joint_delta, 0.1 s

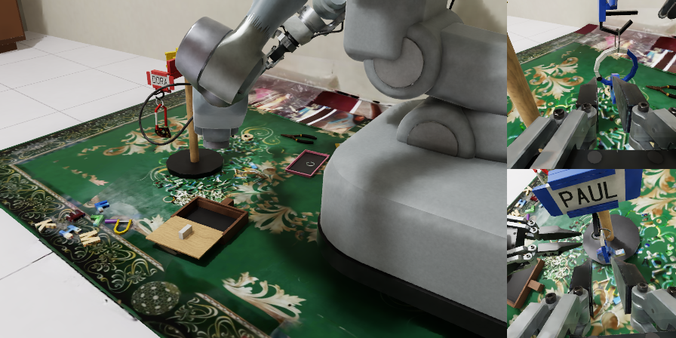R joints -43 33 -31 120 71 -24 24, 401 -60 272, 52 49 -69, 52 -83 -20, 20. L joints 47 -44 37 -85 -35 -23 8, 430 12 221, 54 -81 -23, -83 -56 -2, 16. Camera -365 993 696, 51 -71 -48, -81 -58 -1

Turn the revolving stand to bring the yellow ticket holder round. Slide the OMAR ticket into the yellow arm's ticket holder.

R500499499500501498503501 L500501499499499500500501
